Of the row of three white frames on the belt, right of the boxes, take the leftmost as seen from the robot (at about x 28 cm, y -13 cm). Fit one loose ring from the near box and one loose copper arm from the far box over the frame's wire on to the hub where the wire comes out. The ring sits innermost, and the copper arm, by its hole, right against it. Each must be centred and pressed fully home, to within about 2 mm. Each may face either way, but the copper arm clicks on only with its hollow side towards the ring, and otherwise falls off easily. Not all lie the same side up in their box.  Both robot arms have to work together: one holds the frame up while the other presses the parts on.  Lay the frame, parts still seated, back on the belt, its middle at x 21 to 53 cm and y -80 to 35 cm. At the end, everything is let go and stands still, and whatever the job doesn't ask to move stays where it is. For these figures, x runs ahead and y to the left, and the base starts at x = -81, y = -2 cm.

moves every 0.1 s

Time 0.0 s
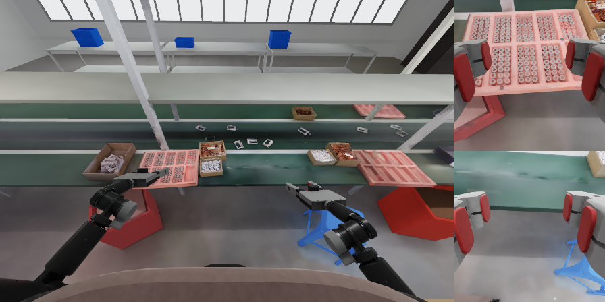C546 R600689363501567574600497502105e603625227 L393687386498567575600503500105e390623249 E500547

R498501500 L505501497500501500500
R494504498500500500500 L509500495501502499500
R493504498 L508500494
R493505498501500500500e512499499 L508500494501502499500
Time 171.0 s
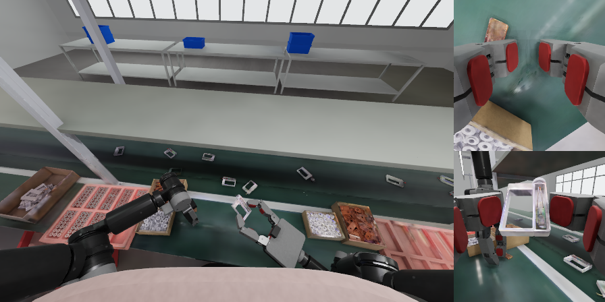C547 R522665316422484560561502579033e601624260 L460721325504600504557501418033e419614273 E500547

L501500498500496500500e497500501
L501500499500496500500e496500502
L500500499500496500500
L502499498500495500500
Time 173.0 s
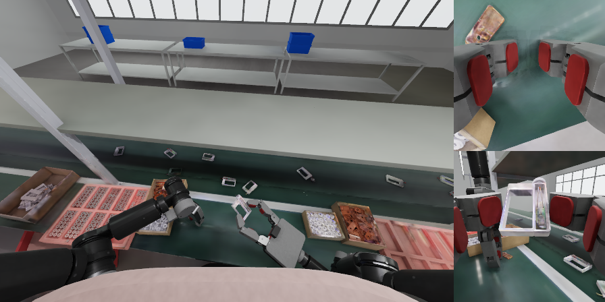C547 R522665316422484560561502579033e601624260 L464721323503600506582501443033e422615270 E500547

L501500498500495500500
L502500499500495500500
L502500498500494500500
L502499499500494500500
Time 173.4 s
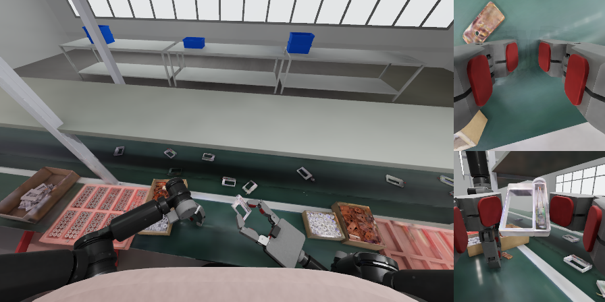C547 R522665316422484560561502579032e601624260 L464721322503600506587501450033e423615269 E500547

L501500499500497500500
L502500499
L502500499e497498503
L502500498e497498504
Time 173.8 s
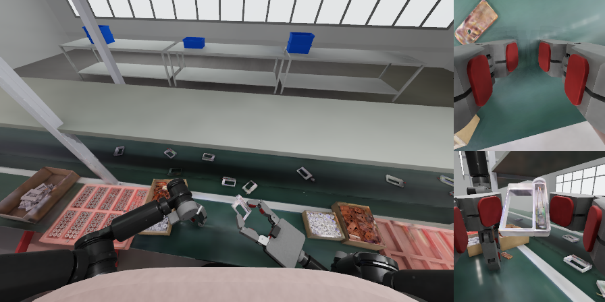C547 R522665316422484560561502579033e601624260 L466721321503600506587500452033e423615270 E500547

hold
L502500499
L502500499
L502499499
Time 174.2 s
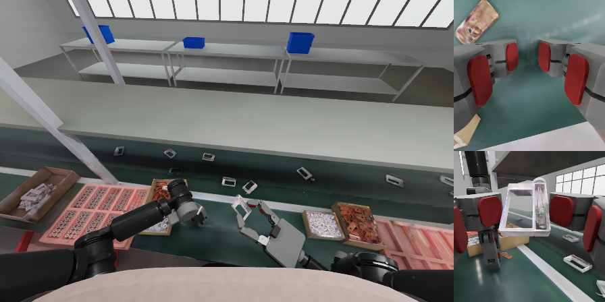C547 R522665316422484560561502579033e601624260 L466721321503600506587501452033e423615270 E500547

L502499499
L502500498
L502500498
L502500499
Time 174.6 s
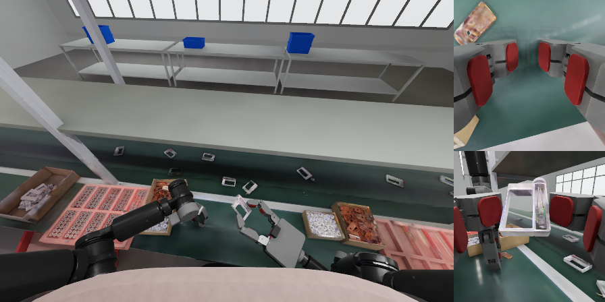C547 R522665316422484560561502579033e601624260 L467721321503600507587501452033e423615270 E500547

L502500499
hold
L502499499
L502499499
